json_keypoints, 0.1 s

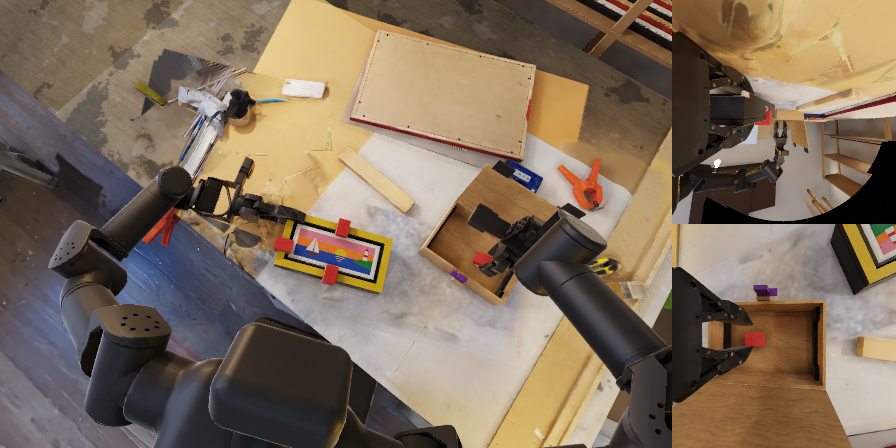R 465 -347 64, 0 1 -100, 97 -26 0, 42. L 390 135 60, 14 -98 -14, 2 -14 99, 57. Camera 158 -38 957, 27 9 -96, 36 -93 1
{"right": {"points": [465.0, -348.5, 183.9, 435.2, -339.5, 63.9, 494.8, -355.5, 63.8]}, "left": {"points": [372.6, 253.0, 77.3, 390.6, 130.1, 98.1, 389.1, 140.9, 22.4]}}

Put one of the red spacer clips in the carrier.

{"right": {"points": [465.0, -349.7, 212.4, 435.3, -341.2, 92.3, 495.6, -357.3, 92.4]}, "left": {"points": [372.7, 252.9, 77.5, 390.3, 132.9, 78.1, 389.6, 137.8, 43.0]}}
